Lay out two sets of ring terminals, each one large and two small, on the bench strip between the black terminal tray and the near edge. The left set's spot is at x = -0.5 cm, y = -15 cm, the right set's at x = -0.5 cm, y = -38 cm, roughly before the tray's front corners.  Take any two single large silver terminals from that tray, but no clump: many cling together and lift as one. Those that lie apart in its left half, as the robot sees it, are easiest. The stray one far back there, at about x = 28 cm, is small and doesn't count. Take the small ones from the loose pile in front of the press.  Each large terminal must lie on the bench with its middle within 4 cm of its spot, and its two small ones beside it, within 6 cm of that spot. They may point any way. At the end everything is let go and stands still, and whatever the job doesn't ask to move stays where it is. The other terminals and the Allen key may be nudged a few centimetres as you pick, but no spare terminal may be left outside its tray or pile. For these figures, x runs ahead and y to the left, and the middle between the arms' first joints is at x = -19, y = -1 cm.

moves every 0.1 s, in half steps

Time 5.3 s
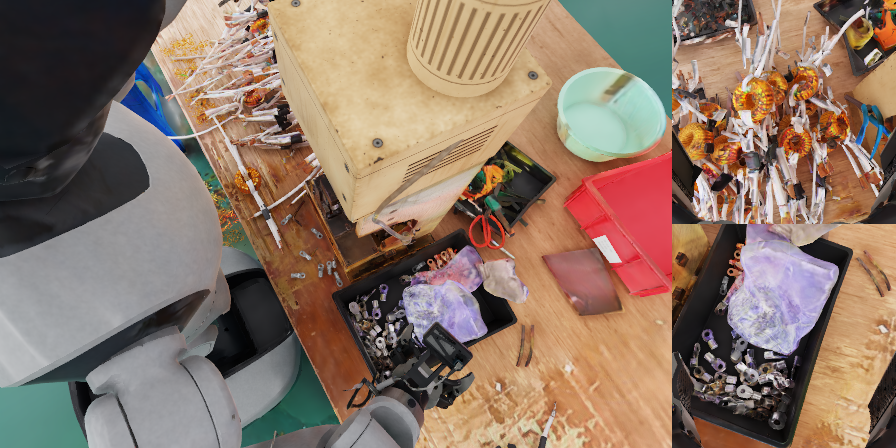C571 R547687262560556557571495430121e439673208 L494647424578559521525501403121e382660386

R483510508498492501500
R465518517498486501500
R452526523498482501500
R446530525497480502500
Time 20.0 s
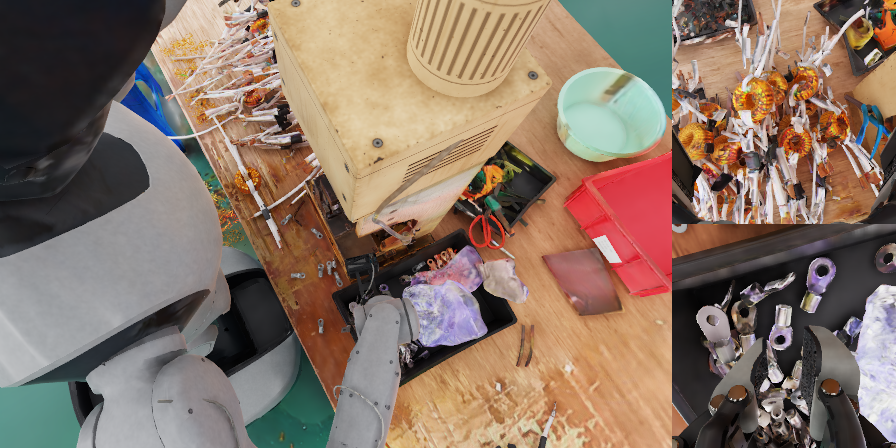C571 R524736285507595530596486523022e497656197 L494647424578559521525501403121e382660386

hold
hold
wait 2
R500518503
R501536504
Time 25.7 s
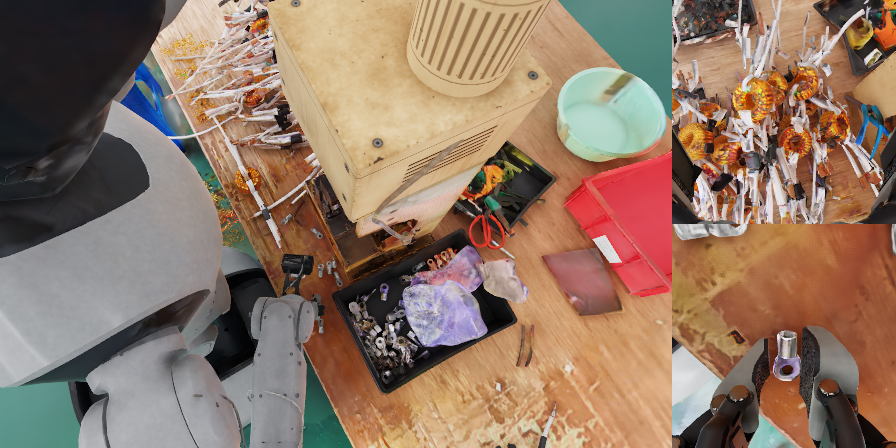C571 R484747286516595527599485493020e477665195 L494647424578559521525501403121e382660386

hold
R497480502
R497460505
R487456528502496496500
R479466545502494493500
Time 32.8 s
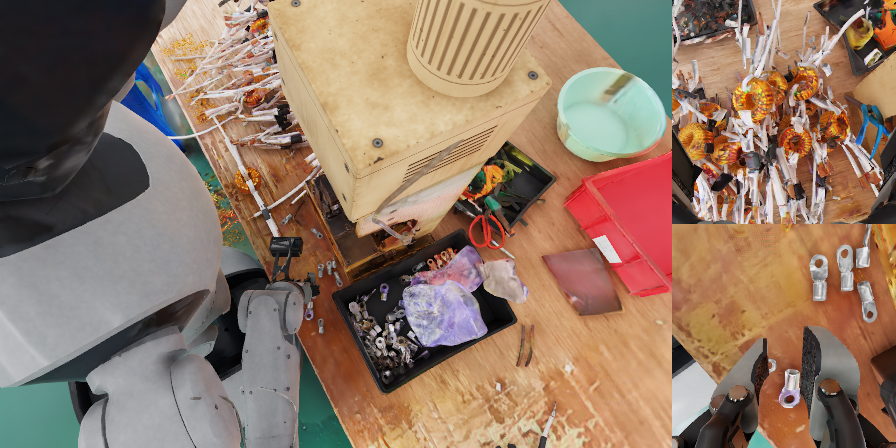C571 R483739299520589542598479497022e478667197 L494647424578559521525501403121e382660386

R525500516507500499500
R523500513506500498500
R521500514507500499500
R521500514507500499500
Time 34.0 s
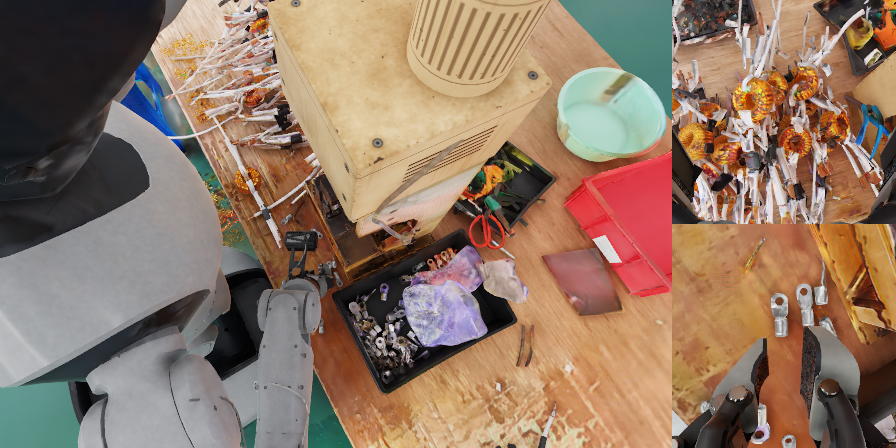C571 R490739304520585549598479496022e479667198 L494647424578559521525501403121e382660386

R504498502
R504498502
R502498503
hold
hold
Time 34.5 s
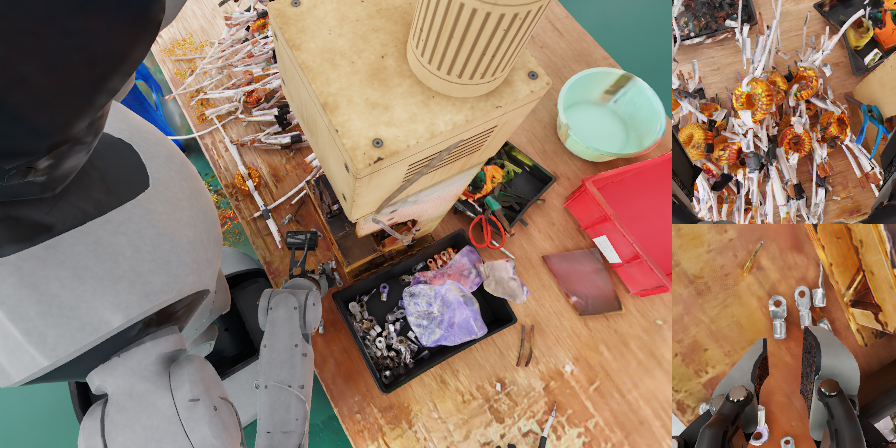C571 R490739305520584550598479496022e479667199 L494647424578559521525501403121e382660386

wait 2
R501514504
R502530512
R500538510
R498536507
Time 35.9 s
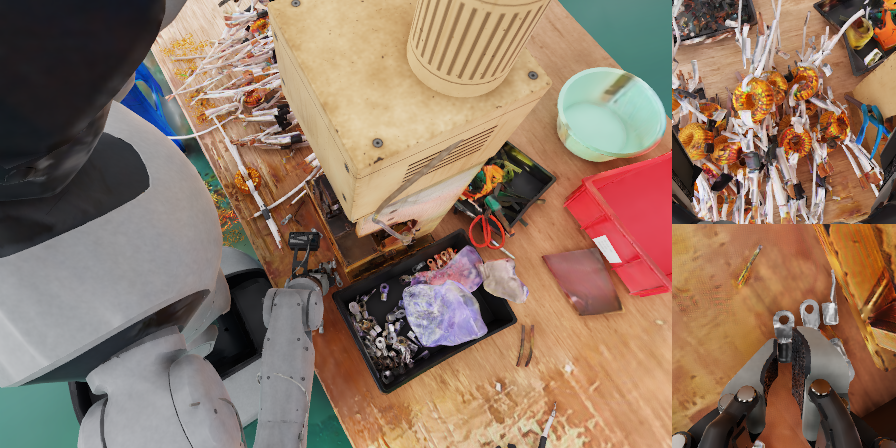C571 R491747307520584550598479495009e478669202 L494647424578559521525501403121e382660386

R498490497
R500478497
R501458494
R498448488
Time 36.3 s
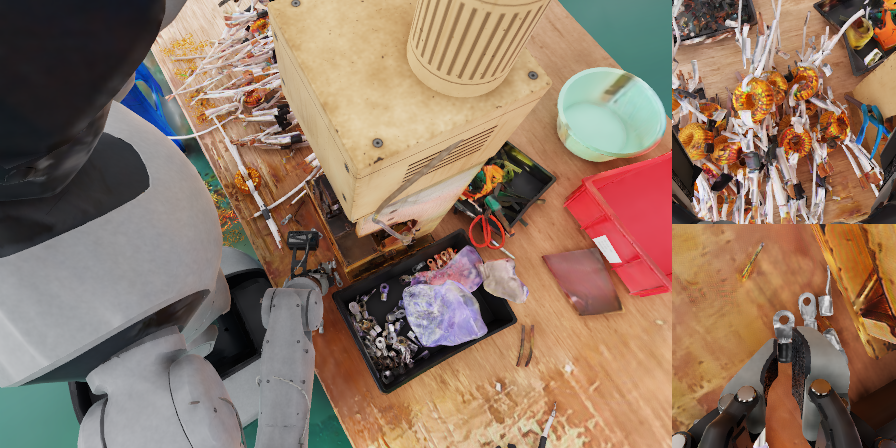C571 R490742306520585550598480496009e478668200 L494647424578559521525501403121e382660386

R498464491
R500488497
hold
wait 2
R488496482
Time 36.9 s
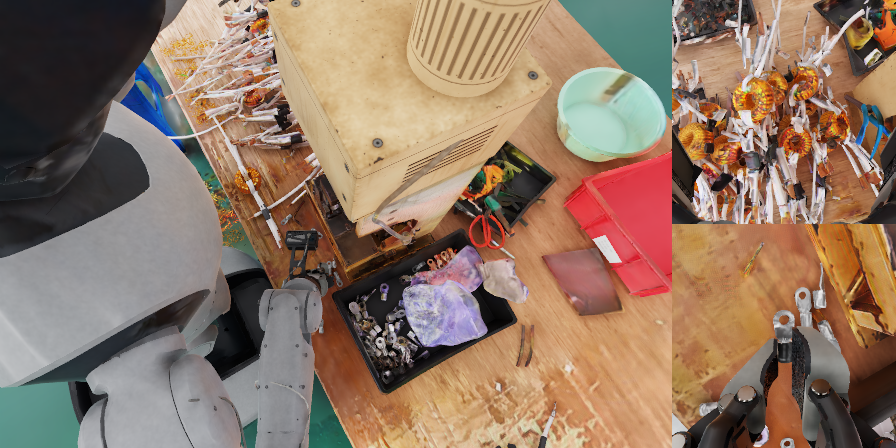C571 R490739305520584550598480496009e479666197 L494647424578559521525501403121e382660386

R476494460
R476494440
R484496431
R500498426
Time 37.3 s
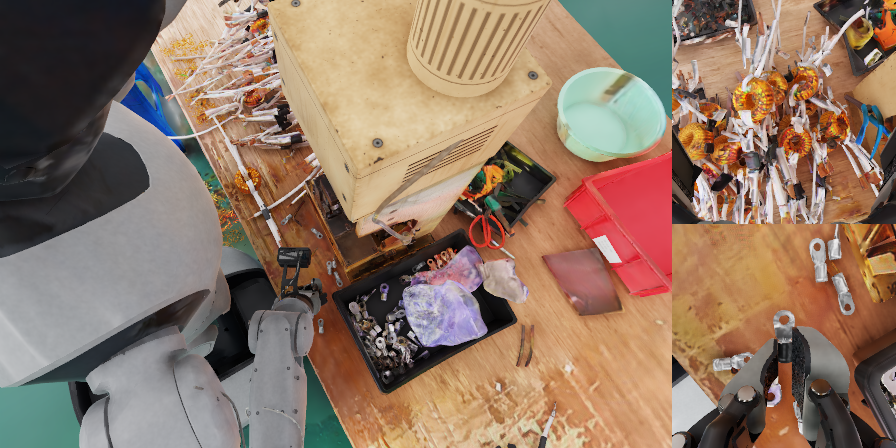C571 R487738294520584551598480495009e479659189 L494647424578559521525501403121e382660386

R510500426
R521500427
R527500428
R530500428
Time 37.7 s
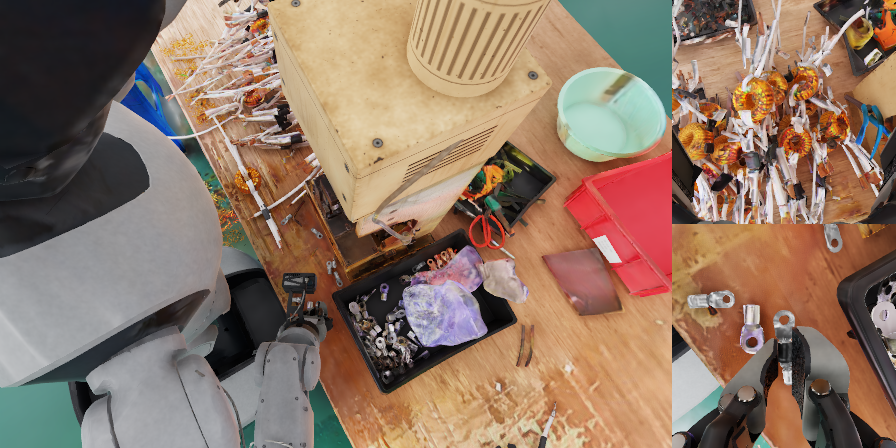C571 R491738280519584551598480495008e483646180 L494647424578559521525501403121e382660386

R530500428e516432469
R528500429e517432474
R526502430
R530504428
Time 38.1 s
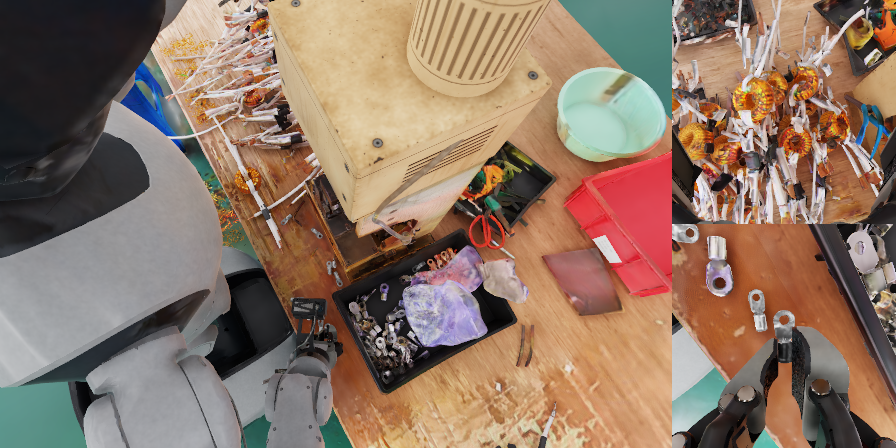C571 R496737268519584551598480495008e487633175 L494647424578559521525501403121e382660386

R531504427
R531502427
R531502430
R532504428
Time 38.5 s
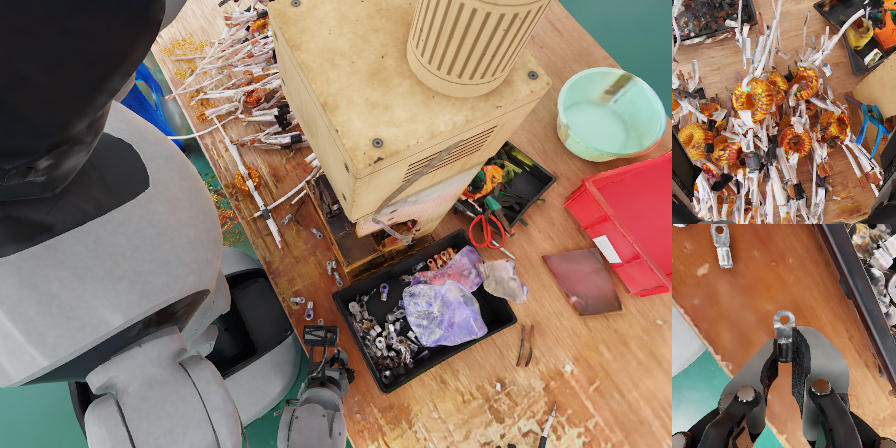C571 R502737255520584551598480495008e493620175 L494647424578559521525501403121e382660386

R532504428
R532504428
R532506431
R532506431
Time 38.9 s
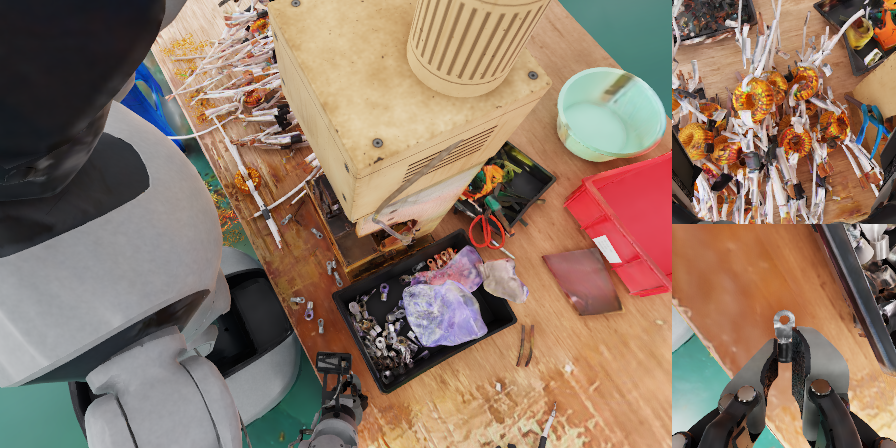C571 R509738242520584551598480495008e498611177 L494647424578559521525501403121e382660386

R534506430
R534508430
R533508435
R520506458
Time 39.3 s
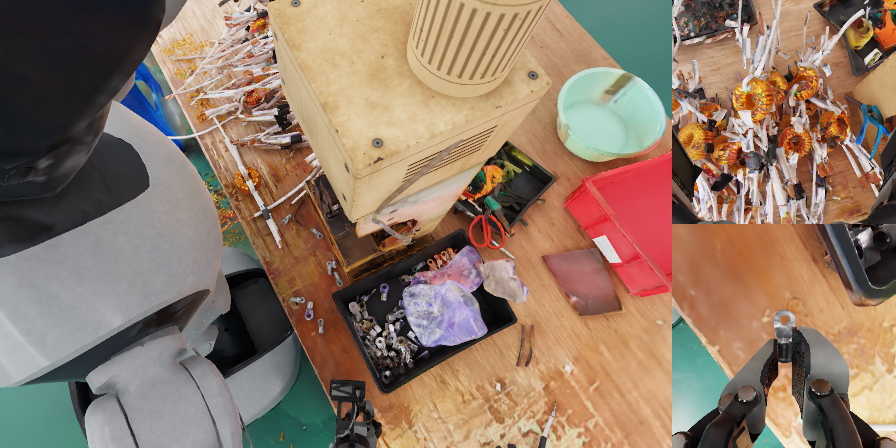C571 R516739230520584550598479496008e499607178 L494647424578559521525501403121e382660386

R515512468
R512518470
R514518469
R510514477
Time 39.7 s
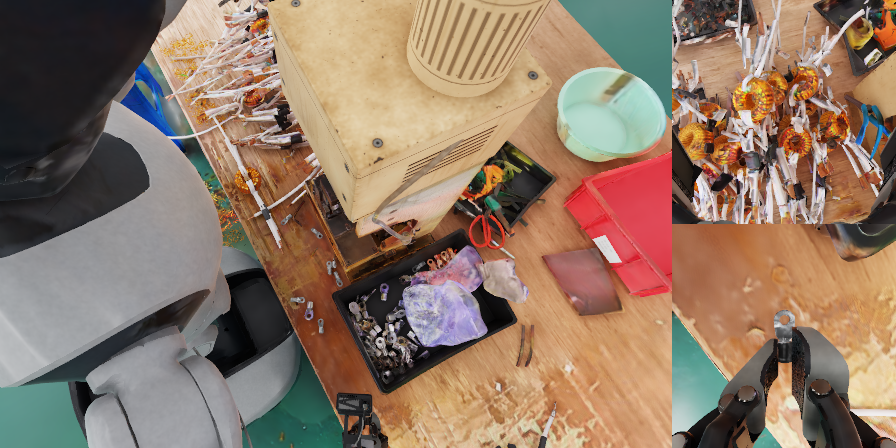C571 R518742224520584550598480496008e499609177 L494647424578559521525501403121e382660386

R506516488
R503518495
R502516499
R502514499
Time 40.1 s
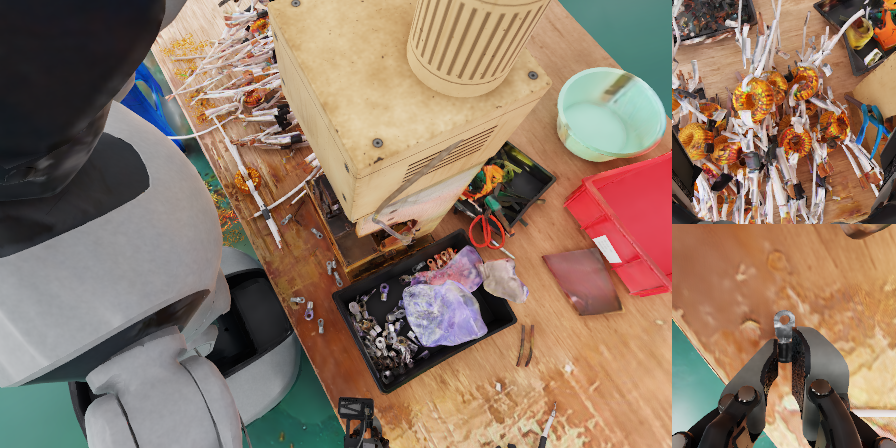C571 R519745222520584550598480496008e497612176 L494647424578559521525501403120e382660386

R500512500
R501512502
R503512500
R503506500502502499514
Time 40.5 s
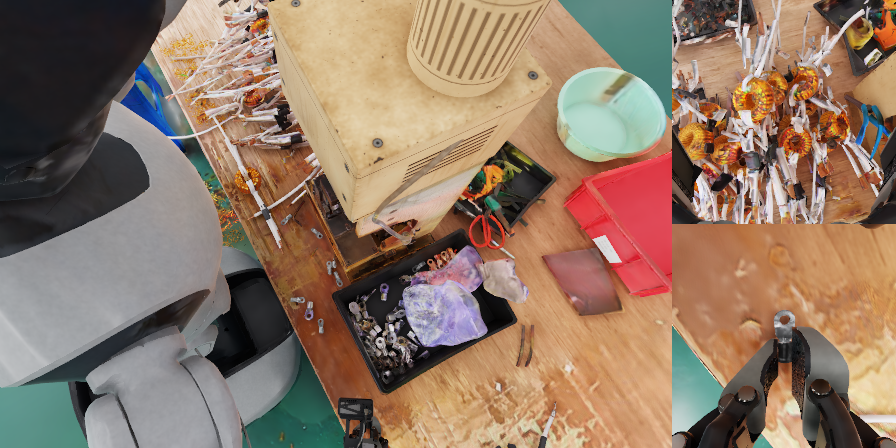C571 R519747222520584550598480496009e496614176 L494647424578559521525501403120e382660386

R501500502502502499509
R500500503500500500506
hold
hold
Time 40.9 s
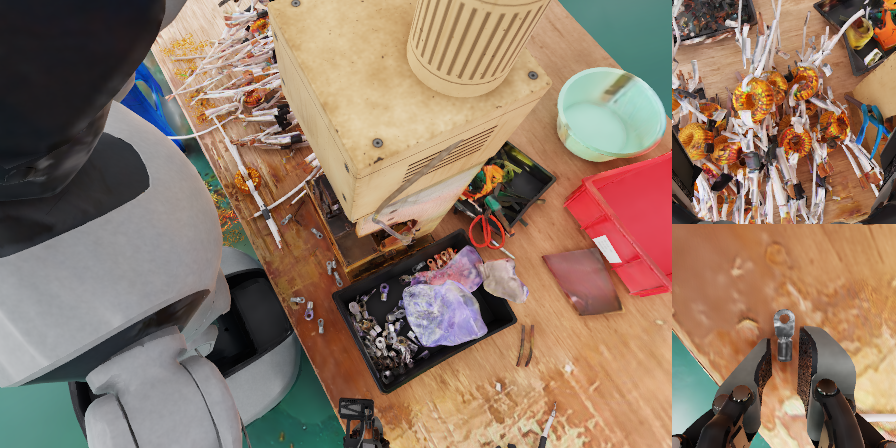C571 R519747222520585549598479495017e496614176 L494647424578559521525501403120e382660386

hold
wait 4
R501476502
R501454504
R504430518500504500500
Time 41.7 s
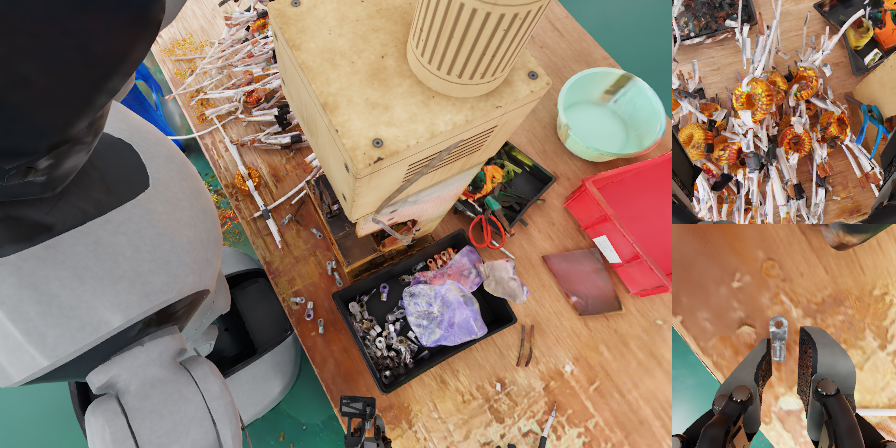C571 R520741224521584550598479494017e499608177 L494647424578559521525501403120e382660386

R502418532500508503500
R505428547500506503500
R508446555498504501500
R507464563498504501500
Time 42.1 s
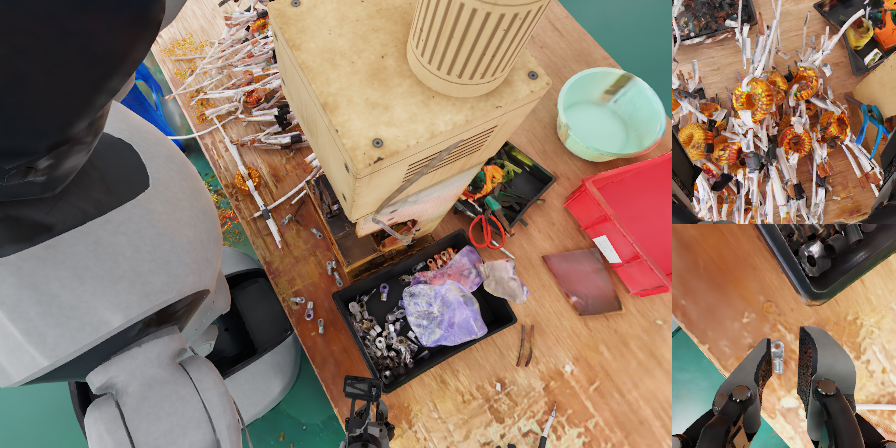C571 R520729233522585548598482489017e502598181 L494647424578559521525501403120e382660386

R508474571500506500500
R506484575503506500500
R503492577504506502500
R503496577502508503500
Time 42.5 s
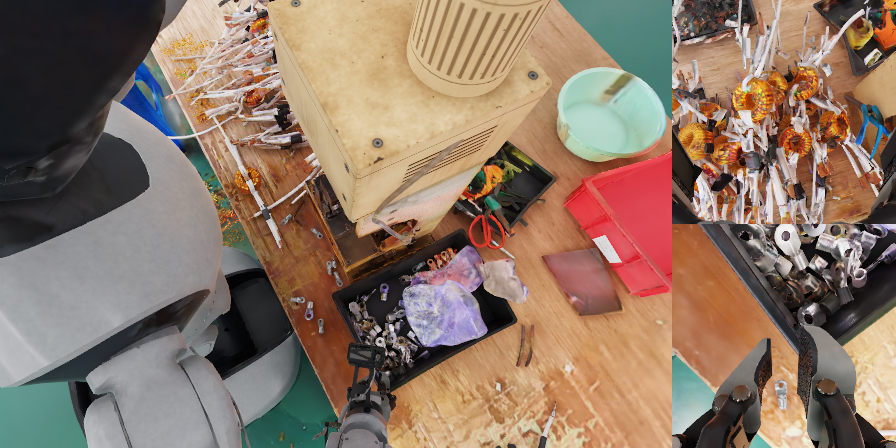C571 R521727247523586547597482485017e501602179 L494647424578559521525501403120e382660386

R501496578504508502500
R501496581504506502504
R502496580504506502500
R505494583506508501500
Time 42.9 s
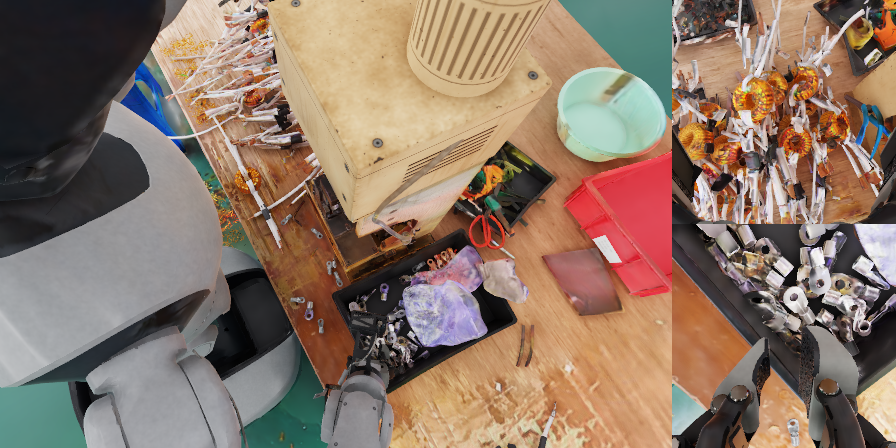C571 R521727261523586545597484481020e495618176 L494647424578559521525501403120e382660386

R503496582506508501500
R502496583504508502500
R503496584504508502500
R508502583504508502500
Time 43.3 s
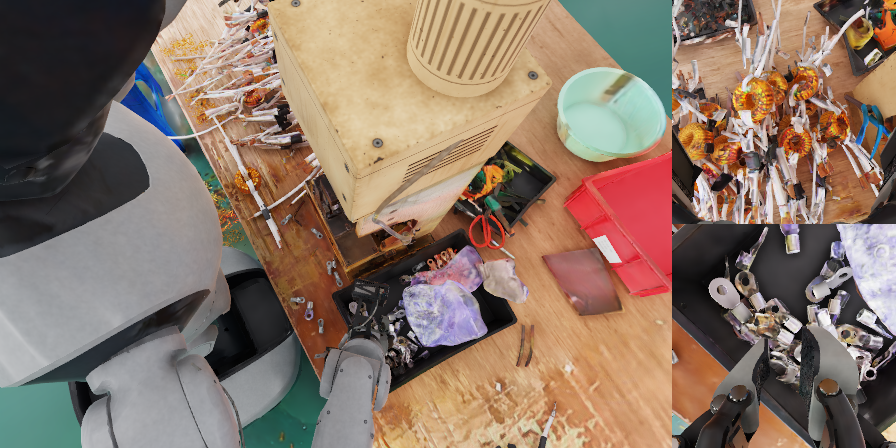C571 R521727276525586544596484476020e489639179 L494647424578559521525501403120e382660386

R511508578504508502500
R509506549504506502500e485562532
R513512538e488548530
R519522531501504502500
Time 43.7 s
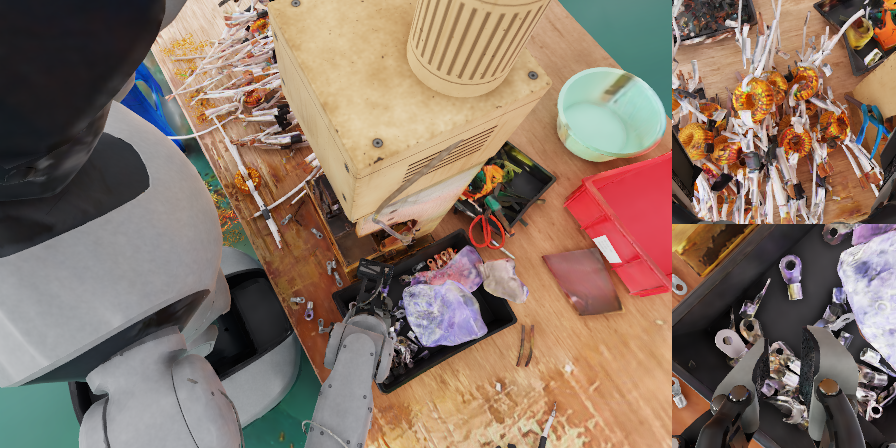C571 R524729286526585545595485473020e486652186 L494647424578559521525501403120e382660386

R520522532501506502500
R511514520
R510514513501502502505
R512516508498502501505
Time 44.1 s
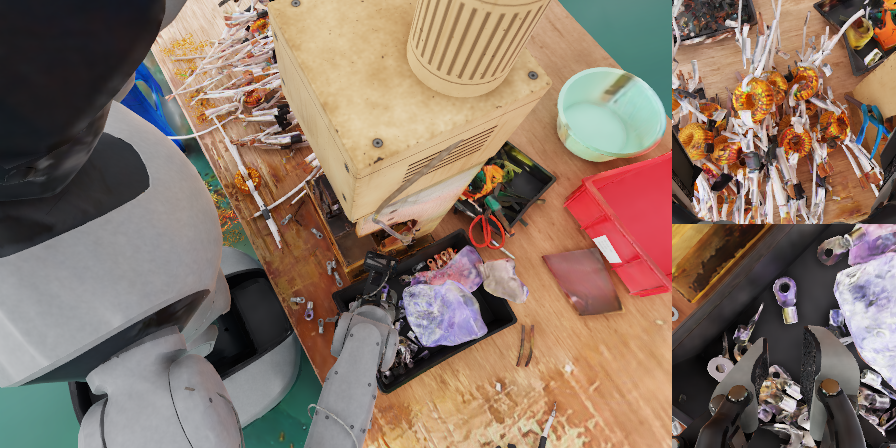C571 R527732289526585545595486471023e486657191 L494647424578559521525501403120e382660386

R513516507
R509512508
R509512505501502502500
R508512504
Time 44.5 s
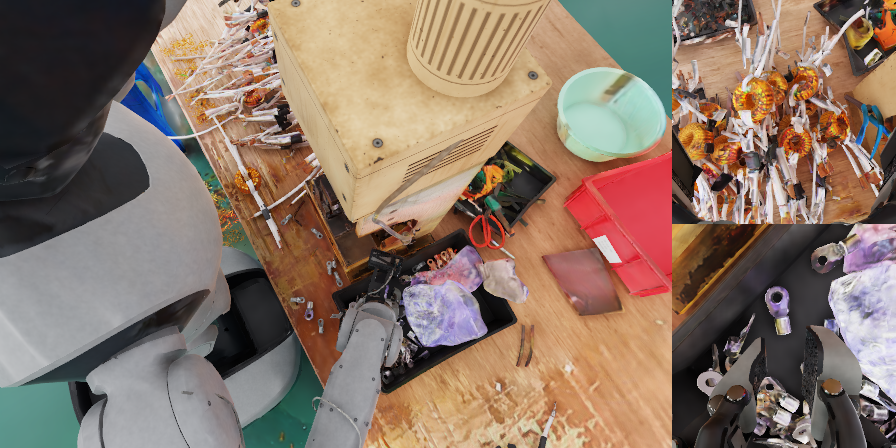C571 R529734291526586545594486470024e487660193 L494647424578559521525501403120e382660386

R508512504
R507510505
R505508503
R501506502
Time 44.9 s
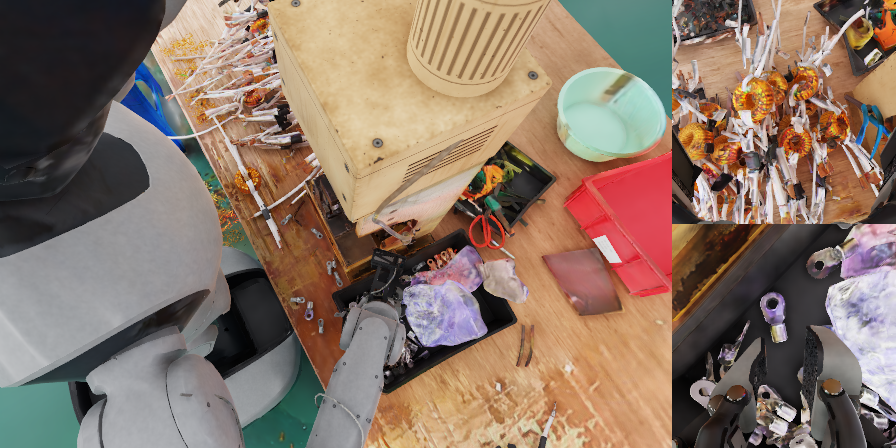C571 R530736292526586545594487470024e487661194 L494647424578559521525501403120e382660386

hold
hold
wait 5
R500512503
R499526506
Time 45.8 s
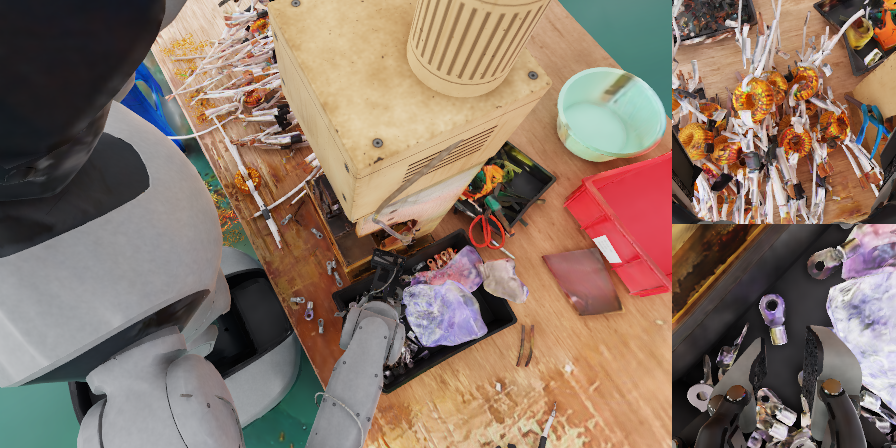C571 R530738292526585545594487470024e486661195 L494647424578559521525501403120e382660386

R497536505
R497538505
R497532502
R498526501
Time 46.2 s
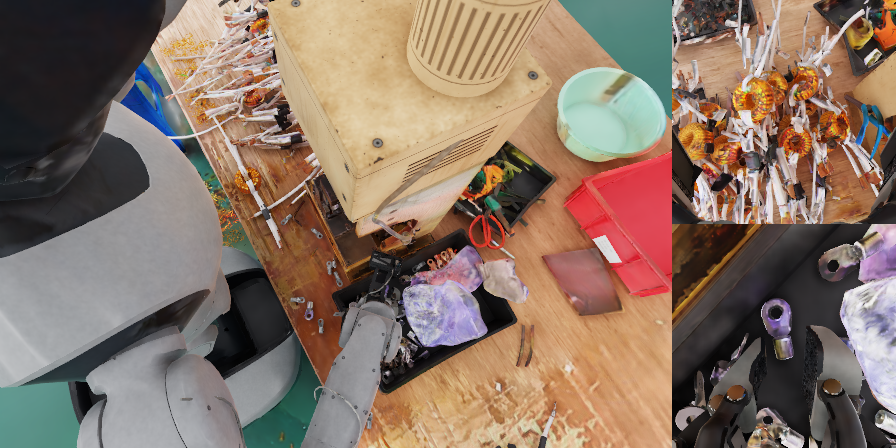C571 R530744293526586545594487470024e486664198 L494647424578559521525501403120e382660386

R500518500
R500514500
R498506501500502500476
R498502501500502500476
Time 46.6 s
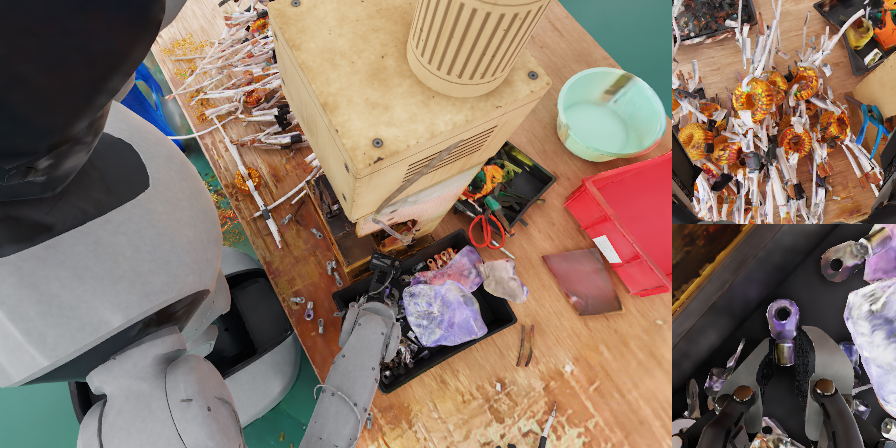C571 R530746293527585544594487469013e485664198 L494647424578559521525501403120e382660386

R497500500500500500488
R497500500500500500489
R497502500498500501489
R496502498498500501489
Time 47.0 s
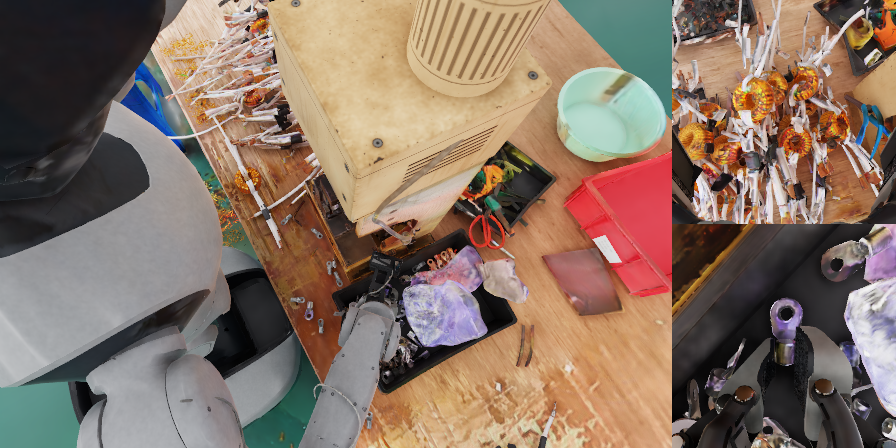C571 R530746293527586544594487469012e485664198 L494647424578559521525501403120e382660386

R497484500
R499470498
R498442488
R495424481
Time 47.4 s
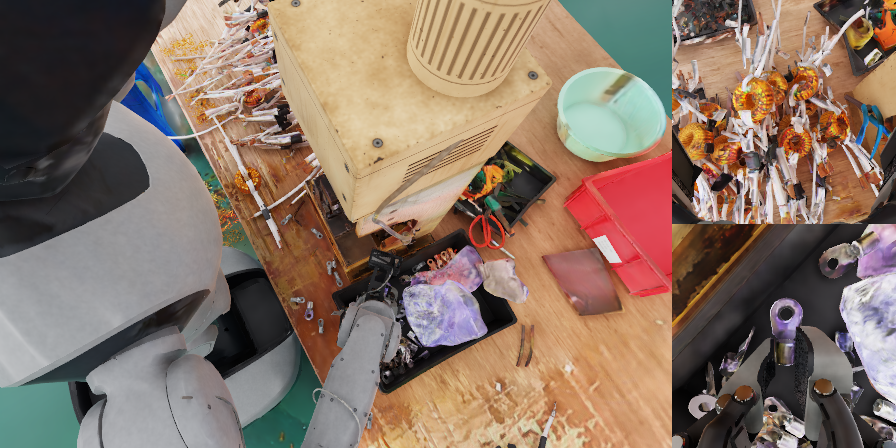C571 R528738292526586544594487469012e486662196 L494647424578559521525501403120e382660386

R494420479
R493426478
R496458482e494484479
R501486492e491498492
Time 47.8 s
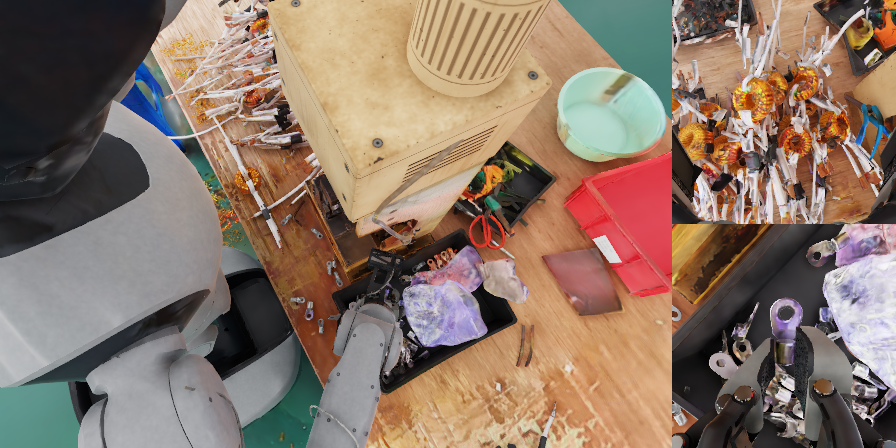C571 R527727289527586544594487469012e486657190 L494647424578559521525501403120e382660386

hold
hold
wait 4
R495488484
R492476468500498500490
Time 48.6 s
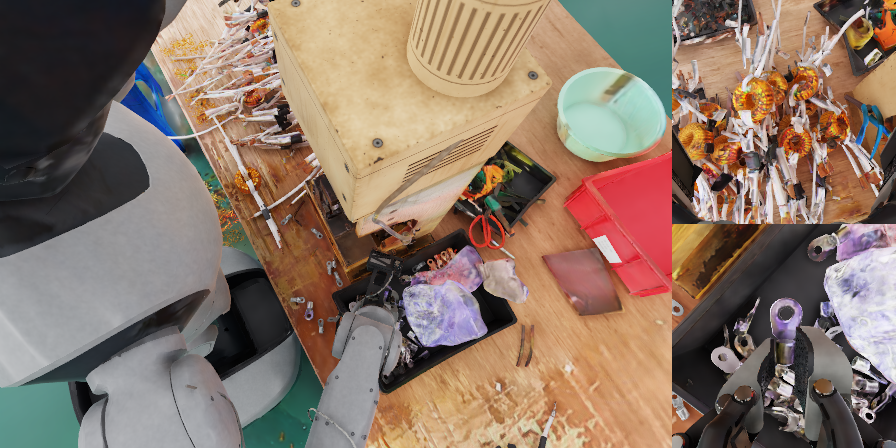C571 R527725287526586544594487469012e486655188 L494647424578559521525501403120e382660386

R489480447
R485492433499496498490
R480500424
R481504421497496500490
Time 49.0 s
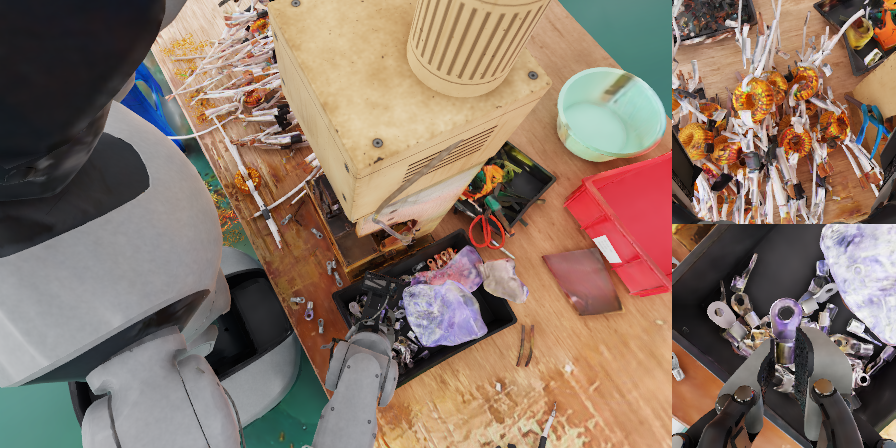C571 R524723276526585546595487470012e487639179 L494647424578559521525501403120e382660386

R480504424
R479506422496496501490
R478506421494494502490
R477508419493492501490
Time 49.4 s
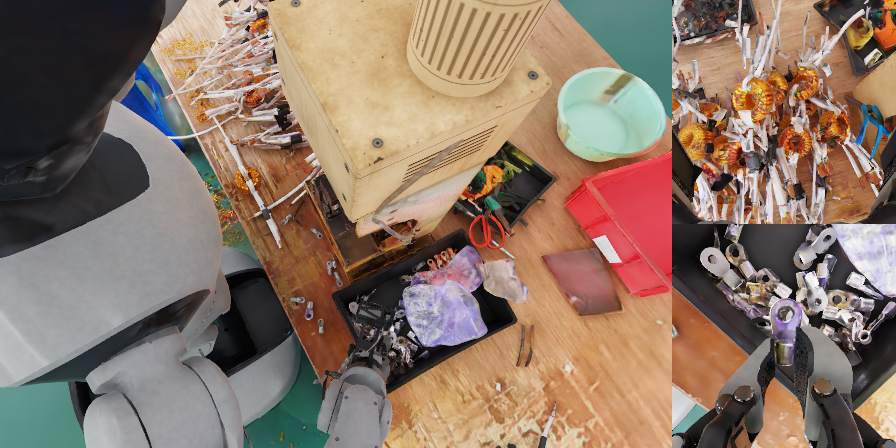C571 R521723263526584548595488470012e497614177 L494647424578559521525501403120e382660386

R475514417492490499490e578378560
R477516416493492501490
R485520423494496499490
R490524426
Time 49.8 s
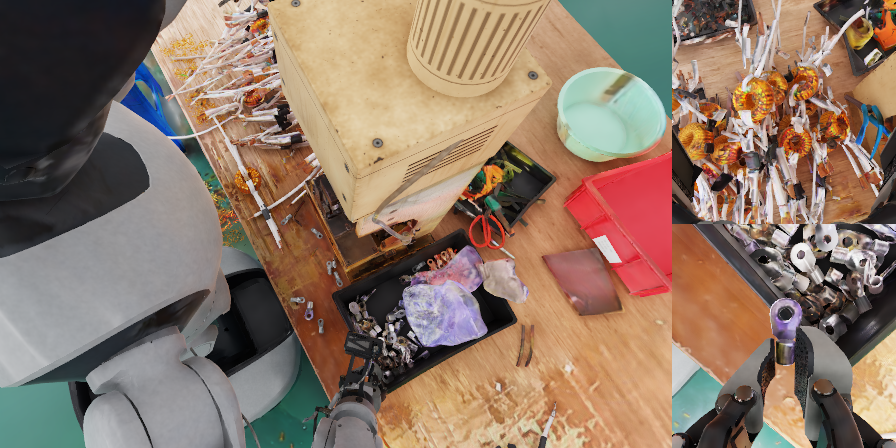C571 R516726248524585547596487475012e506599184 L494647424578559521525501403120e382660386

R487532432497498500490
R486538434497496500490
R486546440
R486548444498498501490
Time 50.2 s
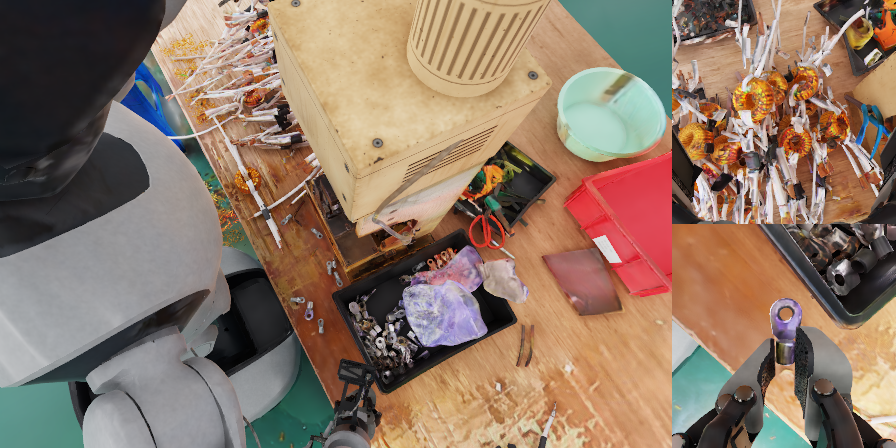C571 R514733237523585547597486478012e506601183 L494647424578559521525501403120e382660386

R490532465
R493530475
R494532479
R497532477
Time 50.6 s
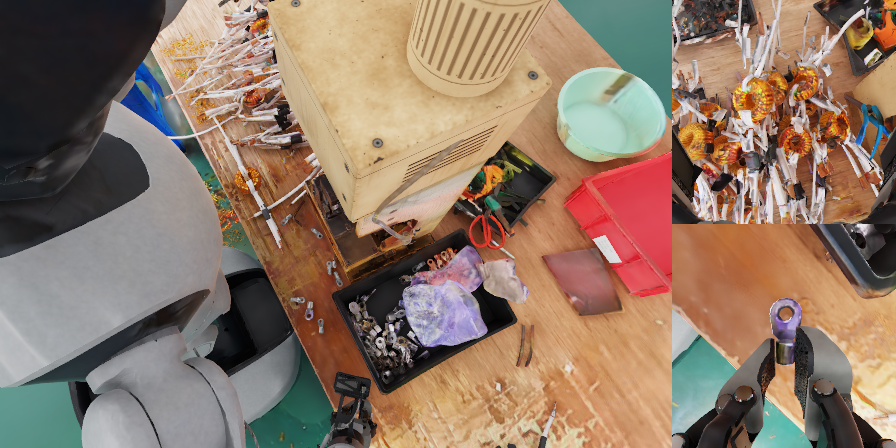C571 R512740232522585547597487478012e503607180 L494647424578559521525501403120e382660386

R496526482500500500490
R500522490
R501520494
R503516498
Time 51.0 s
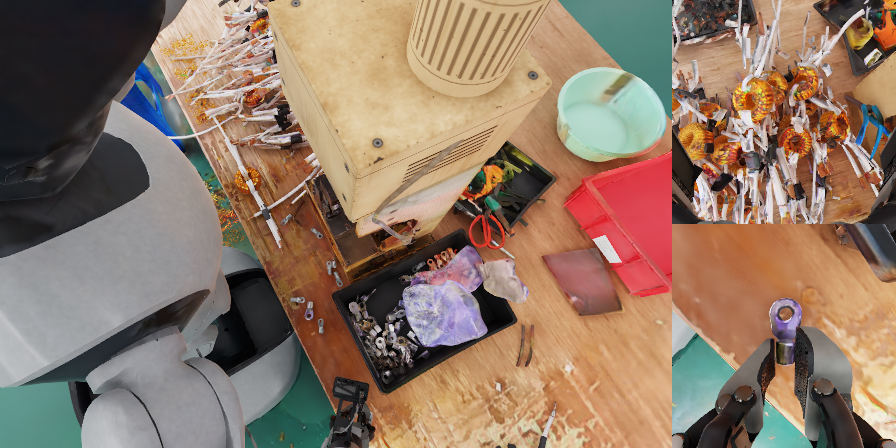C571 R512744230522585547597487479012e499611178 L494647424578559521525501403120e382660386

R502514499
R500512497
R500512497
R502514496
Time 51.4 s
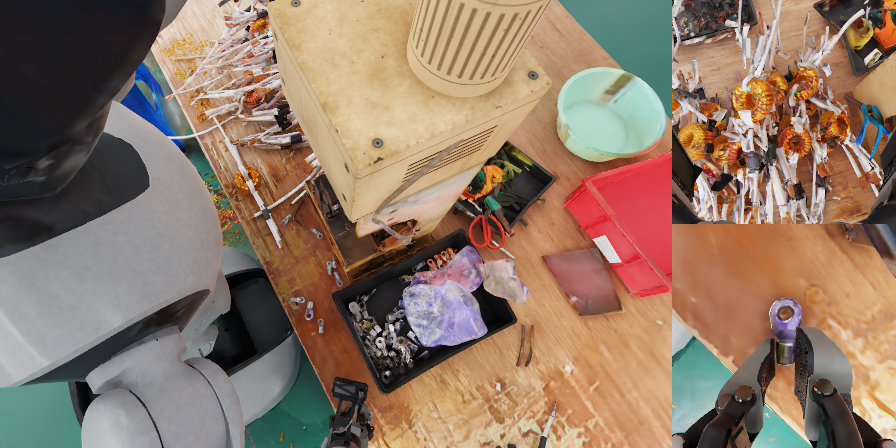C571 R512746230522585547597487479012e497614176 L494647424578559521525501403120e382660386

R503508498500500500514
R504502499500500500509
R506498501499500498507
R504498499
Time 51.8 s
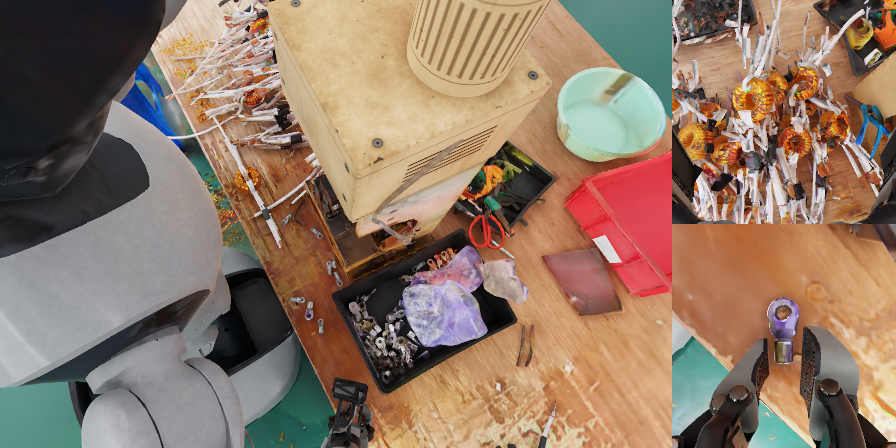C571 R512747229522586547597487479021e496615176 L494647424578559521525501403120e382660386

R503498500
hold
hold
R501476504
R498454507499498498500
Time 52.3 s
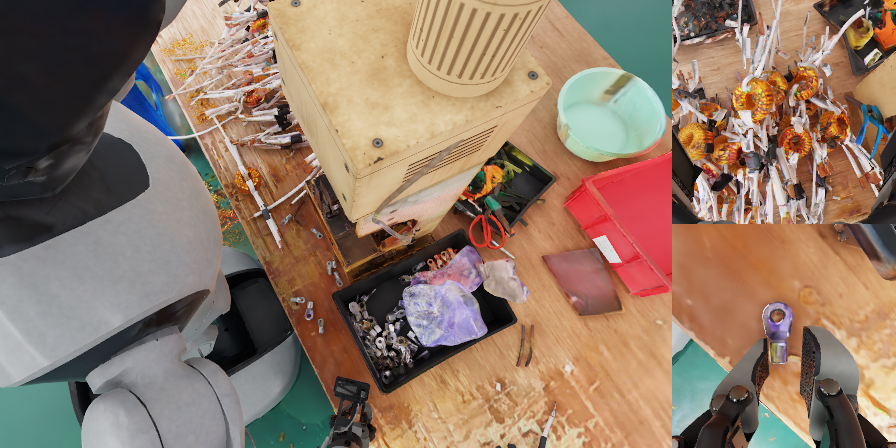C571 R513744230523585547596486478021e498613177 L494647424578559521525501403120e382660386

R484452528498492497500
R474460544493488495500
R469470560495490494500
R469476568497490492500
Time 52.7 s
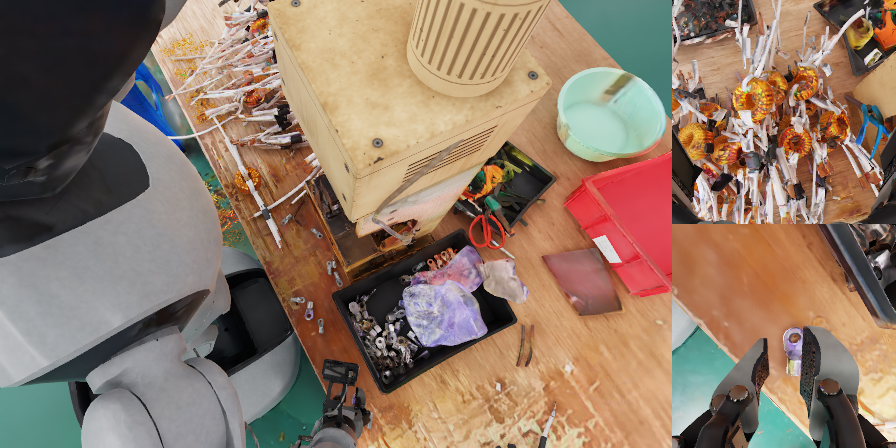C571 R509737239524586544597480486021e503608180 L494647424578559521525501403120e382660386

R469482570498492494500
R468484572498492494500
R472484574499492493500
R472484574499494493500
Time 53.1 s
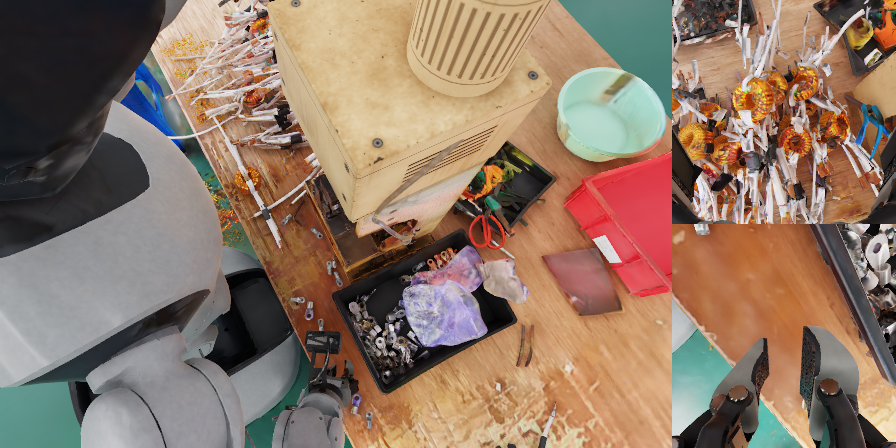C571 R503734251525587543597475494021e495616176 L494647424578559521525501403120e382660386

R474486574499496493500
R478484579501496494500
R479482580501496494500
R478480579501494492500
